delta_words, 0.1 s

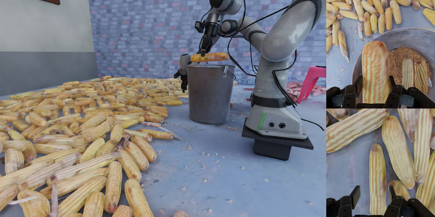R 212 355 1732, 6 97 22, 42 -22 88, 58. L 245 15 1110, -25 97 -7, 44 18 88, 53. Camera 429, 0 30 95, 100 0 0

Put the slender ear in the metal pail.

R left 9 down 33 away 14 ccw 1 close 1 L right 9 down 47 away 20 ccw 1 close 40
